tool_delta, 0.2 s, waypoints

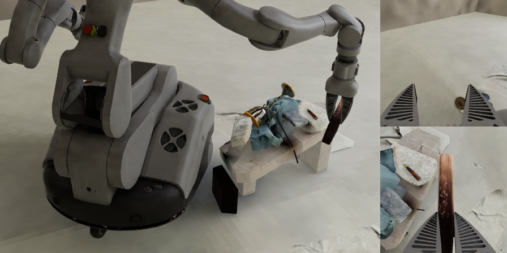R 514 827 1441, 5 99 13, 89 1 -45, 31. L -378 737 1918, 23 63 74, 95 1 -30, 118. Base. Camera 1199, 0 51 86, 100 0 0

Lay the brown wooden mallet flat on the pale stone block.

R502499503499500498488 L500500500500500500499
